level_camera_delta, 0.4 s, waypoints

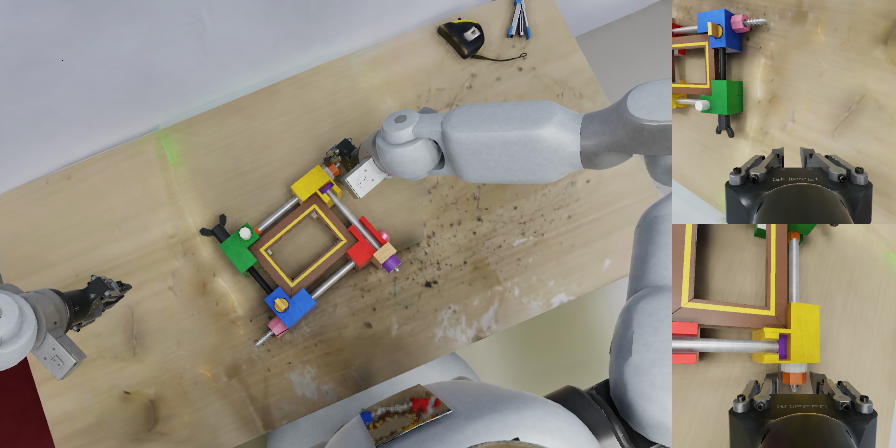R -7 1209 372, -40 90 16, -60 -39 70, 38. L -345 1101 132, 25 93 28, -68 37 -63, 20. Camera 1239, 0 98 22, 100 0 0

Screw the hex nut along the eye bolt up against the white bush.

R506506496523500521501 L500500500500500500501
